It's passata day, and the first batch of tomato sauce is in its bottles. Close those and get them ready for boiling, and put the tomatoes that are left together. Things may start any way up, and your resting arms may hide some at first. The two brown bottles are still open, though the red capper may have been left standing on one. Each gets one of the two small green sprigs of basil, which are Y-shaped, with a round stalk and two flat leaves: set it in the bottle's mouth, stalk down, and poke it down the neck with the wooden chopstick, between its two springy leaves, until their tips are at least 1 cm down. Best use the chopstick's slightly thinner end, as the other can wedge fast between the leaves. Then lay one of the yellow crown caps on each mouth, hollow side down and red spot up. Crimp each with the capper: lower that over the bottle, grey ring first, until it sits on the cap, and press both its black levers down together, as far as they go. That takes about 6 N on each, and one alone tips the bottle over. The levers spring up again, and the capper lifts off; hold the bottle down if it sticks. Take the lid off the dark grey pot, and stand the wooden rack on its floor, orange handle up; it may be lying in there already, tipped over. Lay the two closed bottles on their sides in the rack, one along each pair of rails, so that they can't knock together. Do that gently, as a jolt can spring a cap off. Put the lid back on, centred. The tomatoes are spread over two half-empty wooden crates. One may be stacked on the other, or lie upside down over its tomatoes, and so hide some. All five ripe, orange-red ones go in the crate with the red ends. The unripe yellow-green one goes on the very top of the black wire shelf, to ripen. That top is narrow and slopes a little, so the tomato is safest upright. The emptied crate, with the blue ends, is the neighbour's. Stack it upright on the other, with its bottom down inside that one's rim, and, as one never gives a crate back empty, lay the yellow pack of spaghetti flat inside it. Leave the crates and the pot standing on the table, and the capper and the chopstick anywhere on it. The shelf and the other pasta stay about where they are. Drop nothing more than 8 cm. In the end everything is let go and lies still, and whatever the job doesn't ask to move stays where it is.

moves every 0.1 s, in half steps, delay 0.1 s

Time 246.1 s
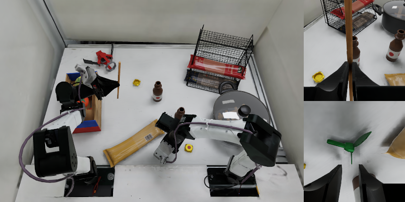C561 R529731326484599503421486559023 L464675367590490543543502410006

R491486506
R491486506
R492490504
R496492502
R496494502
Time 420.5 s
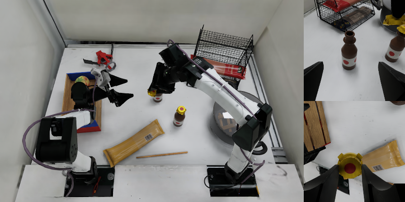C561 R500676364455579542587550498032 L474687370590492542542498409080

R536542532522506444500 L501480516512498501500
R535538530521506449500 L501482516512498501500
R533532526518506457500 L501484516510498500500
R529526521515506461500 L501484516510498500500
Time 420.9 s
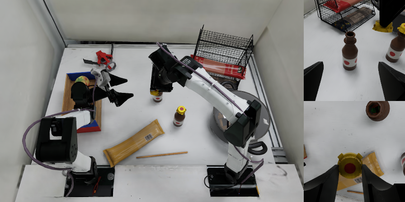C561 R501682368474582551596529502032 L474686370590491542542499409080

R525520520514504466500 L501484516509498501500
R522520520513504468500 L501484516509498501500
R522522518512504469500 L502484514509498501500
R523522516511504471500 L501484513509498501500
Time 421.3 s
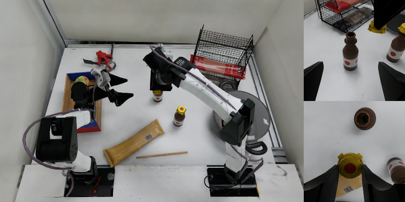C561 R503684371485581557599516503032 L474686370590491542542499409080

R521520515511504471500 L501484513507498500500
R518514510508504479500 L501484513507498500500
R514510508506504485500 L501484513507498500500
R512510504504504488500 L501484513507498500500
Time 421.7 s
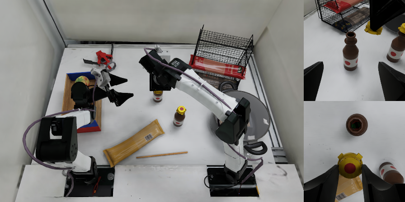C561 R504686372493579560600506503032 L474686370590491542542499409080

R512508504502504490500 L501484513507498500500
R512510501501504491500 L501486513507498500500
R510510500500502493500 L500490510
R508510499500502493500 L501496506
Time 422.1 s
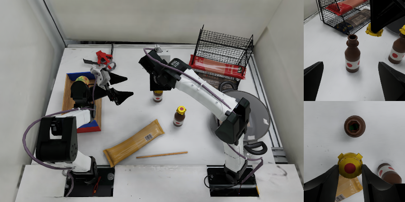C561 R504686373494579561600505503032 L474684371590490542542501409080

R508510499500502493500 L501500506
R507510500500504493500 L501500506
R507510500500504493500 L501500506
R507510500500504493500 L502498504
R508510499500504493500 L500498503
R507510500500504493500
R506510499499502494500
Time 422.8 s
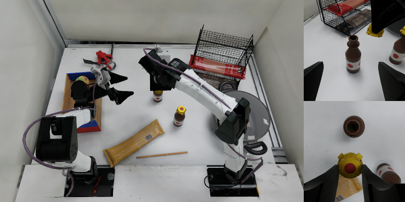C561 R504686373495579561600504503032 L475684372590490542542502409080

R506508499
R506508499
R506508499
R506508499
R506508499
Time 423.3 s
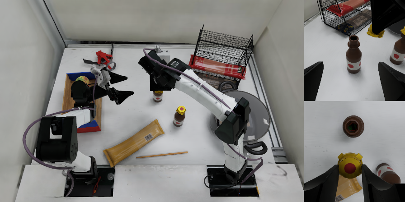C561 R505686373495579561600504503032 L475684372590490542542502409080

R506508499
R506508499
R506508499
R506508499
R506508499
R506508499
R503508500
R503506500
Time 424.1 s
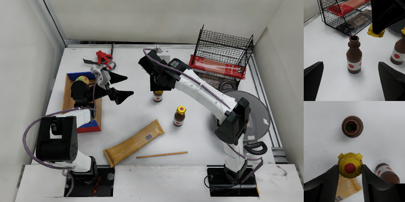C561 R505686373496579562600503503032 L475684372590490542543503410080

R501506498
hold
hold
hold
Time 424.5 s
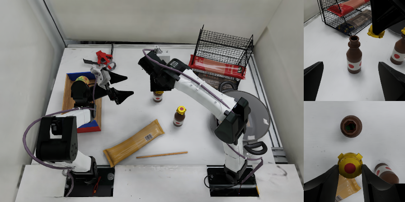C561 R505687373497579561600502502032 L475684372590490542543503410080

R502502511
R501502523
R502502543
R500498556
R504496557
R509496550
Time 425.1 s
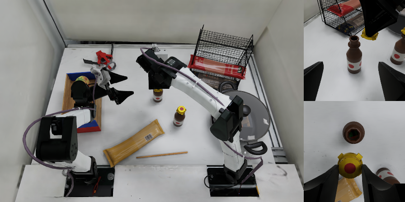C561 R504688378498579562600501502032 L475684372590490542543503410080

R508498537
R503496531
R502496526
R501498523
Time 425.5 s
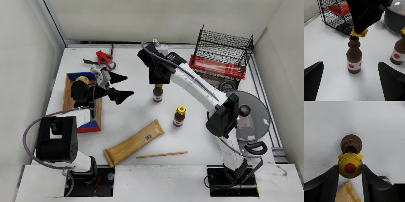C561 R504689384499578562600500502032 L475684372590490542543503410080

R503502517
R501506516
R501506513
R501508513498498506500
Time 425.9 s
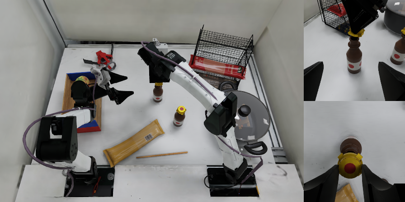C561 R505690385499579562600499502032 L475684372590490542543503410080

R499508512498500506500
R499508512498500506500
R499508509498500506500
R499508509498498506500
R499508509498498506500
R499506509498500506500
R498502510500500507500
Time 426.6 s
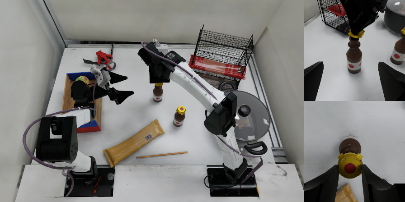C561 R505691385500579561600499502032 L475684372590490542543503410080

R498502510500500507500
R498502510500500507500
R498502510500500507500
R498502510500500507500
R499502509498498506500
R500500507
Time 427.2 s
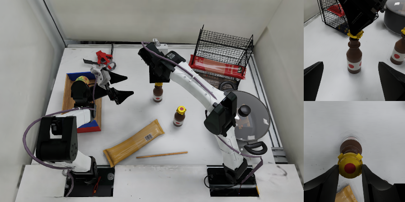C561 R505691386499579561600500502032 L475684372590490542543503410080

R499498502
hold
R498496499
R498496499
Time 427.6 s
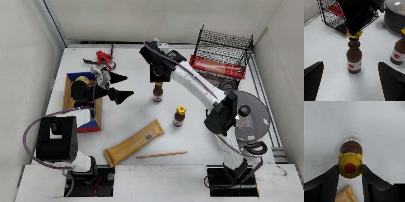C561 R505691387498579561600502502032 L475684372590490542543503410080

hold
hold
hold
hold
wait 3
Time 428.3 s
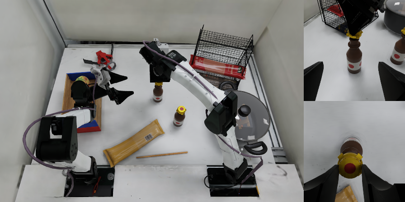C561 R505691387497580561600502502032 L475684372590490542543503410080

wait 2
R500500500
R500502500
R500504500
R500508500
R502510501
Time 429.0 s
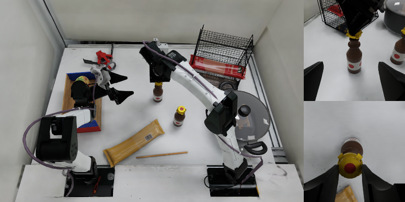C561 R504692387497579561600502503032 L475684372590490542543503410080

R502508501
hold
hold
hold
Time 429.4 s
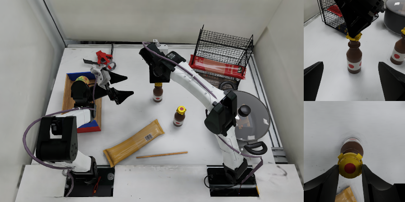C561 R504693387497580560600502503032 L475684372590490542543503410080

hold
R504498498
R503494500
R501490498
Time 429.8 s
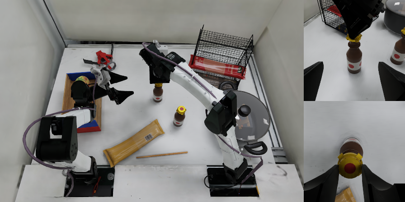C561 R505694387497580560600501503032 L475684372590490542543503410080

R500488500
R501486498
R501488498
R501488498
R501488498
R501486498
R501486498
R501486498
R501486498
R501486498
R501486498
R501486498
R501486498
R501486498
R501488498
R501490498
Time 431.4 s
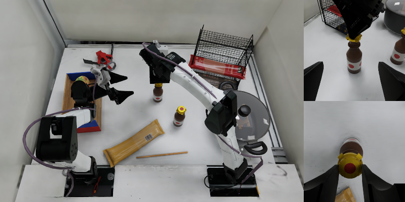C561 R505694387497580560600502503032 L475684372590490542543503410080

R500496500
hold
hold
hold
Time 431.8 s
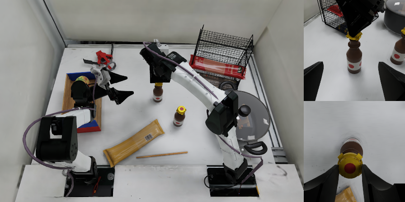C561 R505693387497579561600502503032 L475684372590490542543503410080

R500506500
R500510500
R500514500
R498516499
R498510499
R497504500
hold
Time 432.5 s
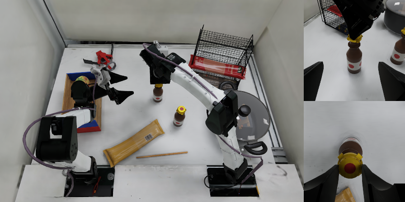C561 R505695387497580560600501503032 L475684372590490542543503410080

hold
hold
hold
hold
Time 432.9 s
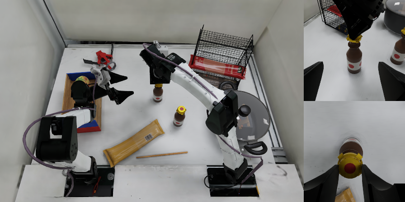C561 R505695387497580560600502503032 L475684372590490542543503410080

R498502499
R498504499
R498508499
R497510500
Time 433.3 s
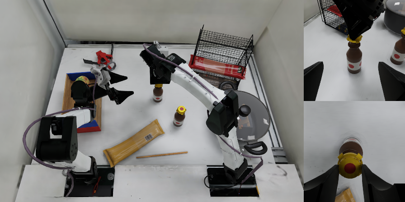C561 R505695387497580560600502503032 L475684372590490542543503410080

R497510500
R496510499
R493510495
R495508497
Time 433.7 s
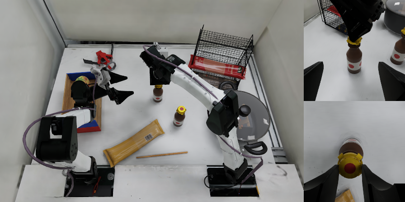C561 R505697387497580560600502503032 L475684372590490542543503410080

R495506497
R497506498
R497508498
R497506498
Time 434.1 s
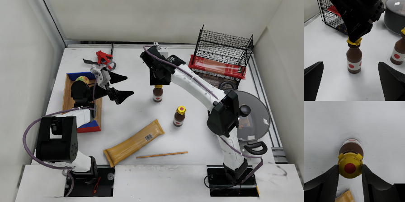C561 R505697387497579561600502503032 L475684372590490542543503410080

R498506499
R498506499
R498506499
R498506499
R500506500
R500506500
R500506500
R500506500
R500506500
R500506500
R500506500
R500506500
R500506500
R500506500
R500506500
R500506500
R500506500
R500506500
R500506500
R500506500
R500506500
R500506500
R500506500
R500506500
R500506500
R500506500
R500504500501500498523
R500504500501500498523
R500502500500500500519
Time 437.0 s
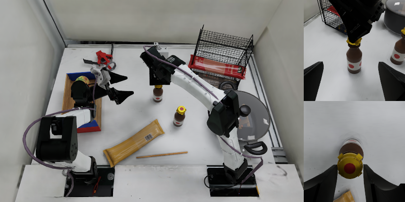C561 R505698387497579561600502502045 L475684372590490542543503410080

R497494500
R496494502
R496494502
R497494500
R497482498
R497470493
R498458489
R498448486
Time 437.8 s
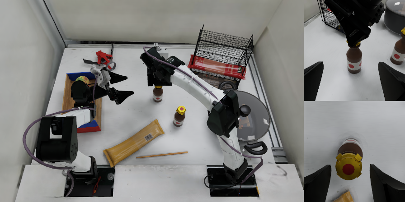C561 R505698387498580561600501502055 L475684372590490542543503410080

R496450488
R500464490
R503476492
R505480493
